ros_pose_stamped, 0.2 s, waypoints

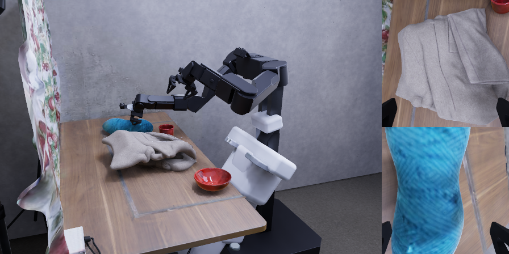R 616 -326 121, 10 -64 -76, -28 -75 60, 99. L 478 74 347, 46 -38 -80, -89 -15 -43, 99. Camera 995 1684 793, -32 -88 -34, -94 35 0
right_pose: {position: {x: 0.6161, y: -0.3258, z: 0.1208}, orientation: {x: 0.930, y: -0.118, z: 0.094, w: 0.334}}
right_gripper: {position: 0.0994}
left_pose: {position: {x: 0.4783, y: 0.0744, z: 0.3469}, orientation: {x: -0.690, y: 0.653, z: -0.312, w: 0.019}}
left_gripper: {position: 0.0986}

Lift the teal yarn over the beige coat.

right_pose: {position: {x: 0.6151, y: -0.3280, z: 0.1209}, orientation: {x: 0.929, y: -0.120, z: 0.095, w: 0.337}}
left_pose: {position: {x: 0.4754, y: 0.0751, z: 0.3469}, orientation: {x: -0.687, y: 0.657, z: -0.311, w: 0.018}}
left_gripper: {position: 0.0995}
